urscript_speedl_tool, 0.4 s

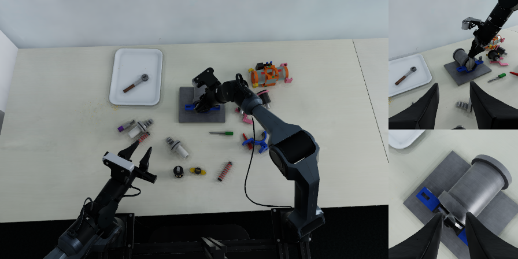R 51 894 440, -34 88 32, 75 5 66, 26. L -144 780 221, 42 23 88, 90 0 -43, 43. Camera 993, 1 94 34, 100 -1 0

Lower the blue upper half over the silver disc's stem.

speedl(in_tool([-0.005, 0.001, -0.096, 0.00, 0.00, 0.00]), a=5) # right
rq_move(185) # right
speedl(in_tool([0.000, 0.000, 0.000, 0.00, 0.00, 0.00]), a=5) # left
rq_move(148) # left
